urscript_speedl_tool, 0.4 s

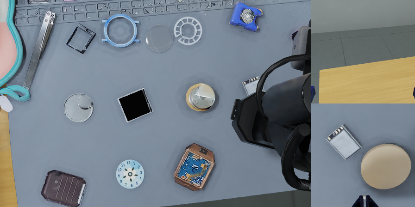R 188 662 -27, 0 100 0, 97 0 -25, 5. L -218 490 229, 13 29 95, 99 -4 -12, 103. Camera 703, 8 100 1, 100 -8 0

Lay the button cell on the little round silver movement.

speedl(in_tool([0.122, -0.053, -0.013, 0.00, 0.00, 0.00]), a=5) # right
rq_move(255) # right
speedl(in_tool([0.000, 0.000, 0.000, 0.00, 0.00, 0.00]), a=5) # left
rq_move(0) # left
